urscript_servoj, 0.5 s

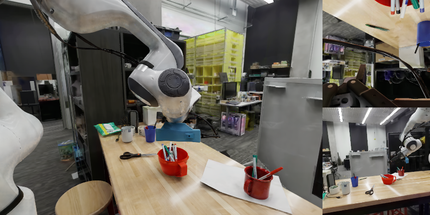R joints -43 -15 19 -148 92 135 -123, 517 -114 235, 75 37 -55, -44 90 0, 88. Camera -44 -406 432, 82 54 -20, 54 -84 -1
servoj([-0.7560, -0.2641, 0.3233, -2.5915, 1.6125, 2.3581, -2.1461])
rq_move(0)

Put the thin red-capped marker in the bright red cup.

servoj([-0.7469, -0.2708, 0.3184, -2.5960, 1.6125, 2.3581, -2.1448])
